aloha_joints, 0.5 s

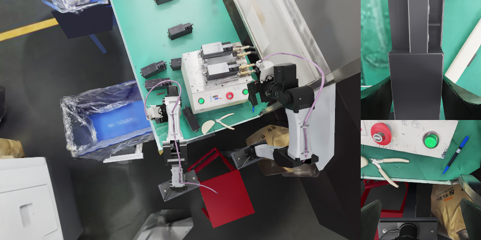R joints -10 84 110 -87 -4 -10, 270 -269 312, 48 0 -88, 3 -100 2, 87. L joints -19 124 99 -72 -24 -103, 388 136 54, 4 41 -91, 99 -13 -1, 50. Camera 172 147 1117, 15 -6 -99, -39 -92 0
[-0.335, 2.156, 1.735, -1.251, -0.414, -1.793, 0.57, -0.175, 1.474, 1.913, -1.524, -0.078, -0.182, 1.00]

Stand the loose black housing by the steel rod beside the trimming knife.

[-0.335, 2.156, 1.739, -1.248, -0.423, -1.800, 0.09, -0.175, 1.474, 1.913, -1.524, -0.078, -0.182, 1.00]
